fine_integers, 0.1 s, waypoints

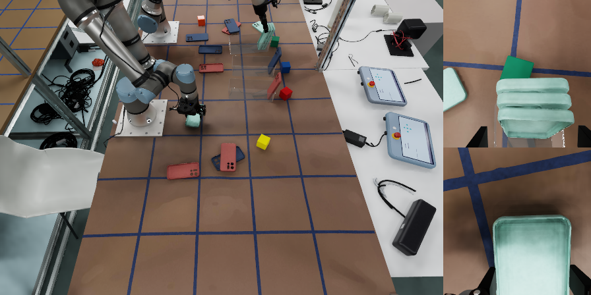R 274 -380 18, 0 0 -100, -98 18 0, 73. L 695 205 136, 34 3 -94, 9 -100 0, 88. Camera 431 -1136 1006, -1 50 -87, 100 -1 -1
27438,-38017,1771,20108,-24133,-47,7305,69457,20488,13568,-30773,-1405,-5366,8782

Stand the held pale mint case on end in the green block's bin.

27954,-37117,8752,20300,-24117,-121,5021,65116,19397,19557,-30720,-3346,-4026,8840
